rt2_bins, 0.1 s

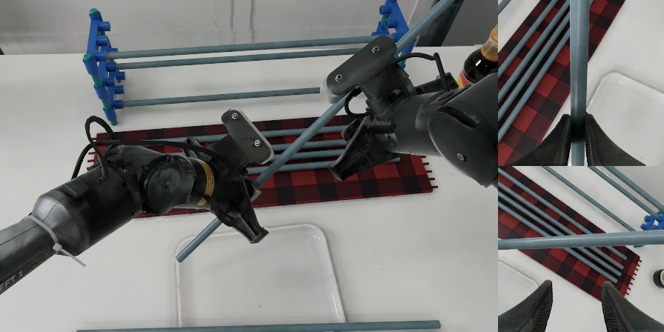R 338 -148 291, 60 11 -79, 53 -80 29, 42. L 314 -2 181, 38 -48 -79, -83 -55 -7, 12. Camera 11 12 717, 54 -3 -84, -3 -100 1

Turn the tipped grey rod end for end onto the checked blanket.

0 127 132 129 146 131 114 147 122 128 130 123 133 133 255
